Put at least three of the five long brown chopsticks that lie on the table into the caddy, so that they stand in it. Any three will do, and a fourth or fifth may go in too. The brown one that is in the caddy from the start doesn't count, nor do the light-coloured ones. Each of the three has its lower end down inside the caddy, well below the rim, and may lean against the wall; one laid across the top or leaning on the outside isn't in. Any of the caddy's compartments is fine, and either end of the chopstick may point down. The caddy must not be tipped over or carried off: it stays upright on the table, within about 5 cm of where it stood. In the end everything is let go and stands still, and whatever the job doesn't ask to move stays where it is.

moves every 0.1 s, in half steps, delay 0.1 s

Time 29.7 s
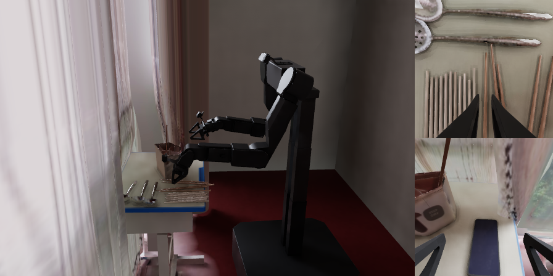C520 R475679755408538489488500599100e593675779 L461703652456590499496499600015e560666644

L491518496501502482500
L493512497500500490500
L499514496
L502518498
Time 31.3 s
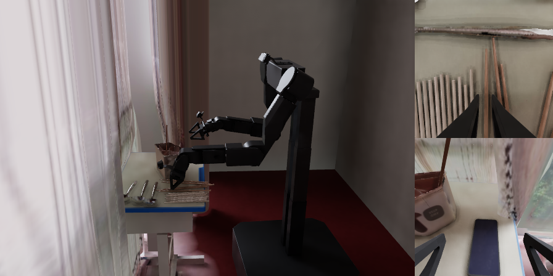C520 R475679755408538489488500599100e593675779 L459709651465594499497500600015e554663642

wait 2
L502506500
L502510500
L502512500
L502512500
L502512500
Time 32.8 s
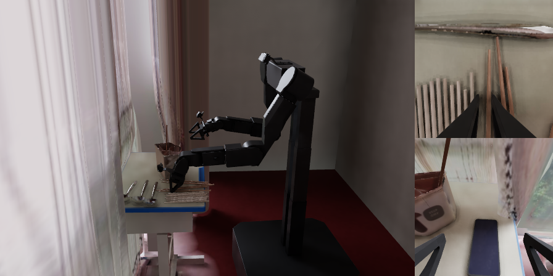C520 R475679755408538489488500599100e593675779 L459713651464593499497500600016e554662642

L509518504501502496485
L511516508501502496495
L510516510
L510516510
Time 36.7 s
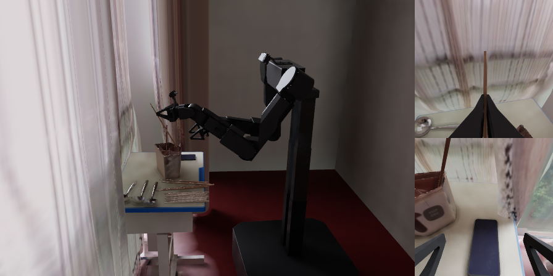C520 R475679755408538489488500599100e593675779 L439628689402513517517498599003e547660652

L475548556501506518498
L489584545499506506498e506506499
L504608531497504495498e519512487
L511602516493502495498
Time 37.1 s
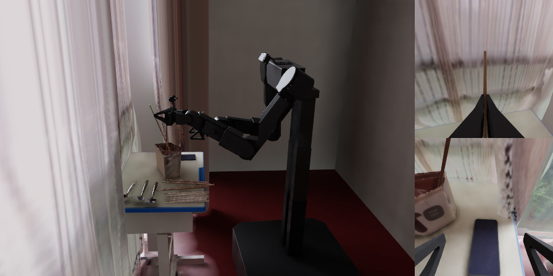C520 R475679755408538489488500599100e593675779 L436634696402500520520497598003e548660654

L511598504495500493498
L513592509497500495498
L512588510497500495498
L508570510495502493498e507502487
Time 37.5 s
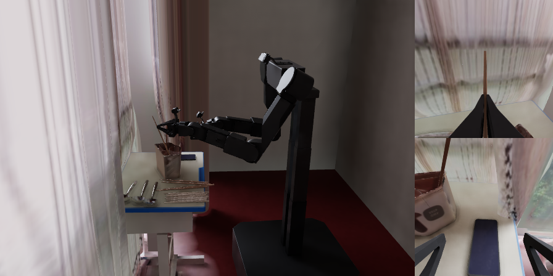C520 R475679755408538489488500599100e593675779 L439649697402500520520498598003e552663653

L508558512495502495498e501498484
L506548509494502499498
L505548507
L506548509497502493498
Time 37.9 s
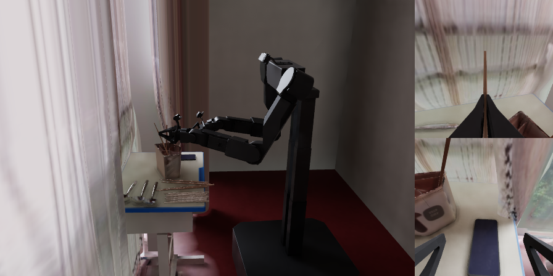C520 R475679755408538489488500599100e593675779 L440657697402500520520499598003e554664651

L506544509497502493498
L504536509
L504532509
L504534509e494496491
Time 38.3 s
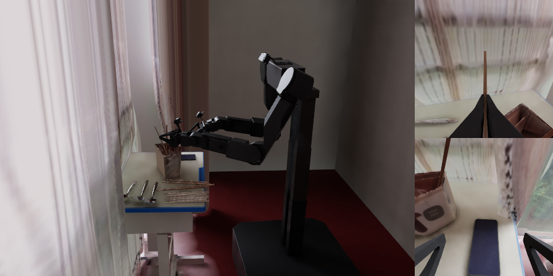C520 R475679755408538489488500599100e593675779 L441661697402502520520499598003e555665651

L504534509e494494489
L503532507494502499498
L500520502
L499516506
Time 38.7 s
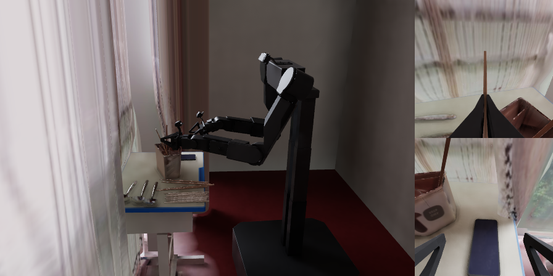C520 R475679755408538489488500599100e593675779 L442665698402501520520499598003e555665650

L498514508
L498512508
L498512508
L498510508
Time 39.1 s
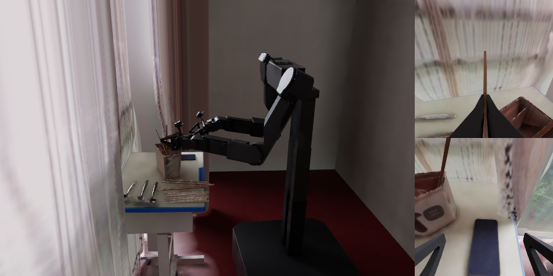C520 R475679755408538489488500599100e593675779 L442666698402502520520499598003e555665650

L499506506
L499502504
hold
hold
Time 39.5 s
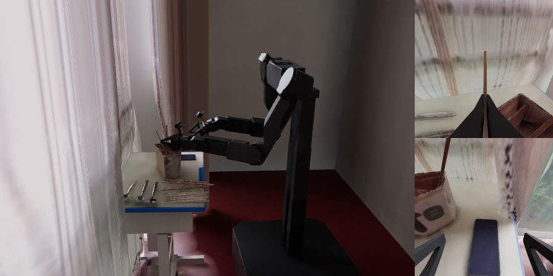C520 R475679755408538489488500599100e593675779 L442667698402503520520499598003e555665650

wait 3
L504498499500500500514
L511498498500500500511
L538498491501500496509
L567498482500498492500
L574500477501498494500
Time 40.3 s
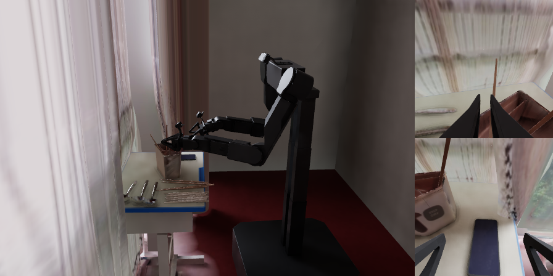C520 R475679755408538489488500599100e593675779 L445668697402507520519499598012e558666649

L570502475501496486500
L565498468501492476500
L545484478502496490500
L538494471502496488500
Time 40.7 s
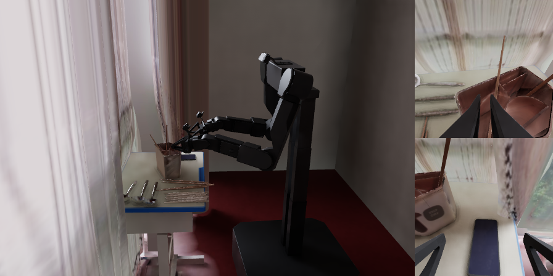C520 R475679755408538489488500599100e593675779 L457671692404522516515497599012e568670644

L543514455501492474500
L546520442500488469500
L540524438500488469500
L528522440501490472500
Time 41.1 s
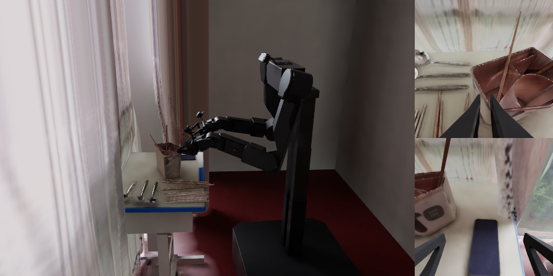C520 R475679755408538489488500599100e593675779 L465677685410542511509495599012e572671641

L522526437501488472500
L514536438500488469500
L507538442502488470500
L497540442500488469500
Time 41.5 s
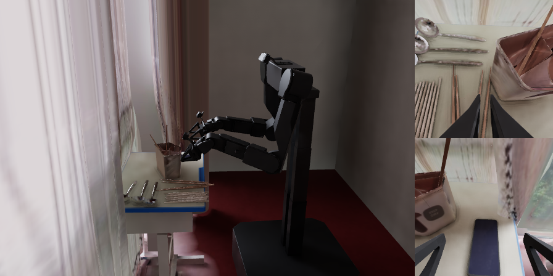C520 R475679755408538489488500599100e593675779 L470685675422562505501493600012e573670637

L489544441498488469500
L486548446498488467500
L487554451498486467500
L483556460496486467500
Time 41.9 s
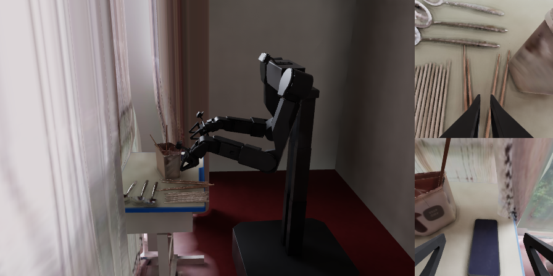C520 R475679755408538489488500599100e593675779 L469694666439579500493494600012e568668636

L485552473498488467500
L486534487502492480500
L488526500503494484500
L494528501501494482500
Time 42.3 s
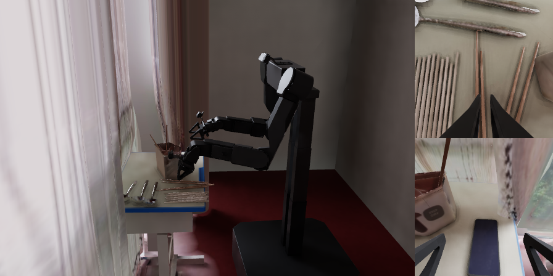C520 R475679755408538489488500599100e593675779 L466703661454589495486498599012e560664636

L489524502501494482500
L489518504501494486500
L491514504502496490500
L497516506
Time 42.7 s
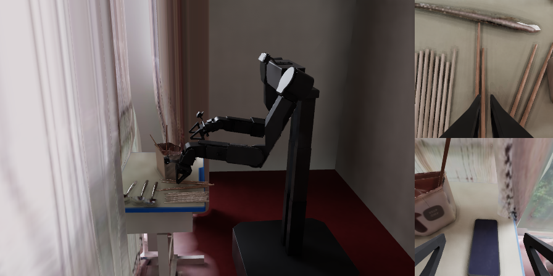C520 R475679755408538489488500599100e593675779 L465707661464593494482500598012e555662638

L499516504
L499516504
L499514506
L501508504
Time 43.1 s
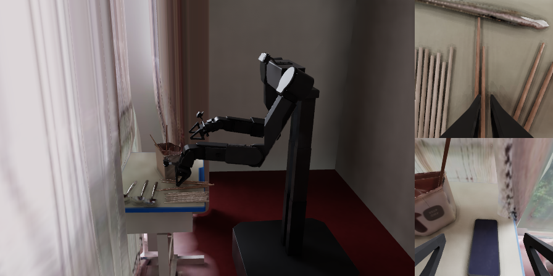C520 R475679755408538489488500599100e593675779 L465710661466594493482500598012e554662639

L501502504
L499500504
L499500504
hold
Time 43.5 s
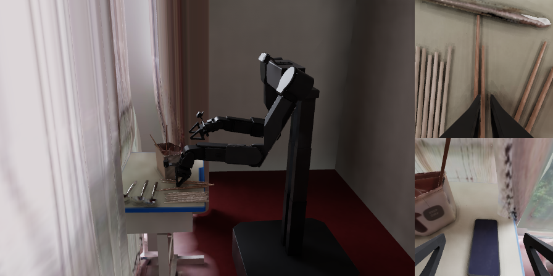C520 R475679755408538489488500599100e593675779 L465711661466594493482500598012e554662639

L499500504
hold
hold
hold
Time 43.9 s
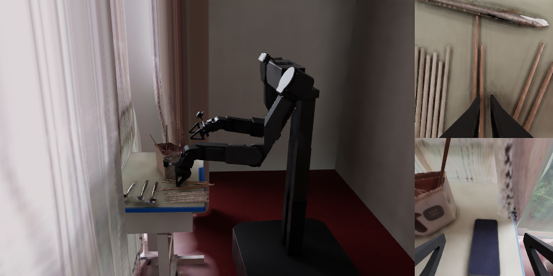C520 R475679755408538489488500599100e593675779 L465711661466594494481499598012e554662640

hold
L500506498498500500500
L499510496496500501500
L501512496
L502512498
L502512500
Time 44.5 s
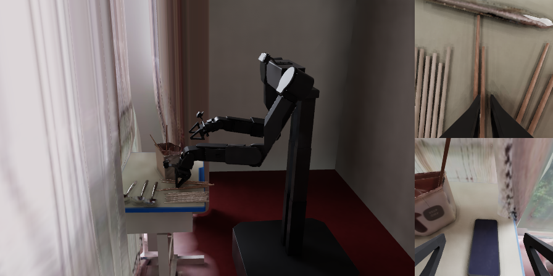C520 R475679755408538489488500599100e593675779 L464712661466594493481500598012e554662640

L502514500
L502514500
L504514501
L506514501498500498488
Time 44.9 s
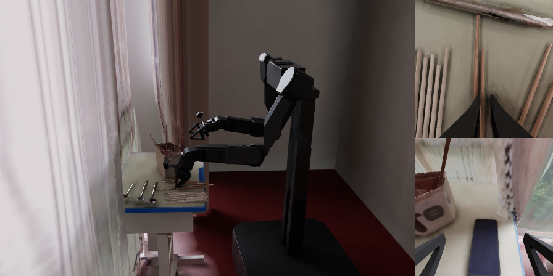C520 R475679755408538489488500599100e593675779 L464713661465593493481500598012e554662640

L506514501501500496488
L508514502
L508514502
L508514502
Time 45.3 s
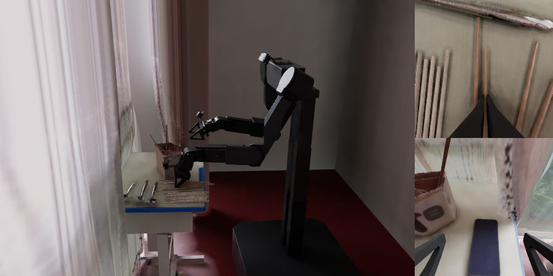C520 R475679755408538489488500599100e593675779 L463713660464593493481500598003e553662640

L508514502
L508488502498500500498
L508464502497500504498
L504434501497502518498
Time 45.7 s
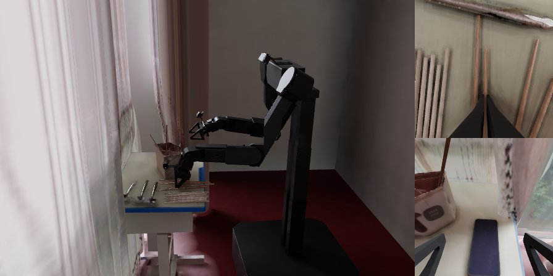C520 R475679755408538489488500599100e593675779 L464712661466594493480500598003e554662640

L498414502496506530498
L501442494496504522498
L503476493496502509498
L505496497
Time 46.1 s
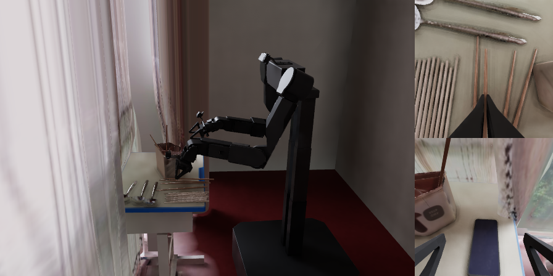C520 R475679755408538489488500599100e593675779 L464701661454589493482498598003e557664638

L505498497
L505498497
L505498497
L505500495
L503500494
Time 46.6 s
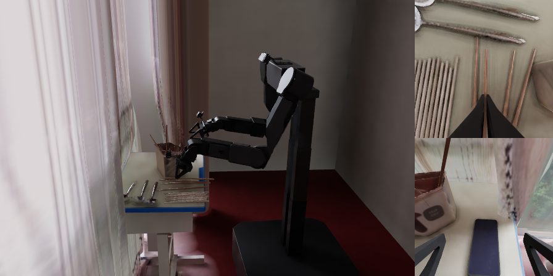C520 R475679755408538489488500599100e593675779 L464701662454588493482499598003e558664638

hold
hold
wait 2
L495456505501504515498
L488412512501508529498
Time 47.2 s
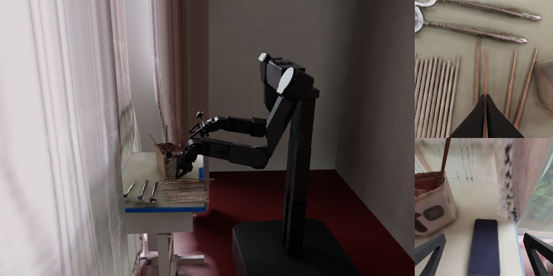C520 R475679755408538489488500599100e593675779 L464700661453588493483499598003e558664638

L482384521501512537498
L476380528501514537498
L476384530501514537498
L474386530501512537498
